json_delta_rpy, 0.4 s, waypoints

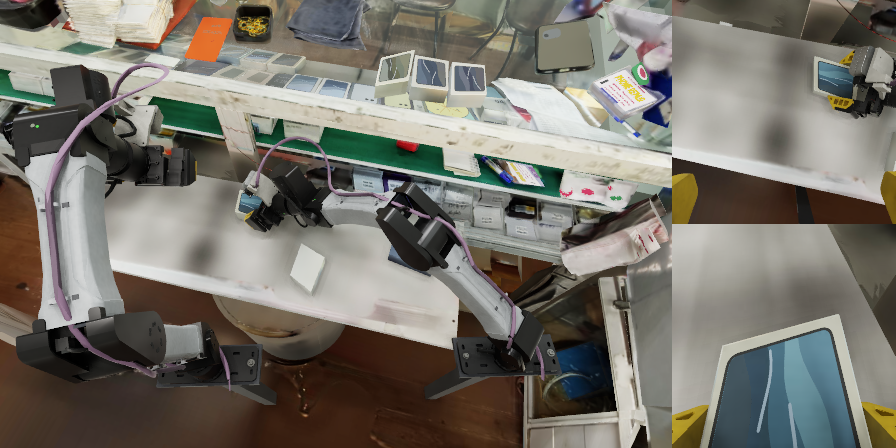R 383 241 34, 31 79 -54, 93 -37 -1, 67. L 277 351 320, 46 -1 -89, -3 -100 0, 94. Camera -141 41 849, 50 0 -87, -3 -100 -1

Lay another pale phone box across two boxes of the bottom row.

{"right": {"position": {"x": -15.7, "y": -15.7, "z": 64.1}, "rotation": {"roll": 0.6, "pitch": -1.5, "yaw": -7.1}, "grip": 0.53}, "left": {"position": {"x": -0.2, "y": 0.0, "z": 0.1}}}
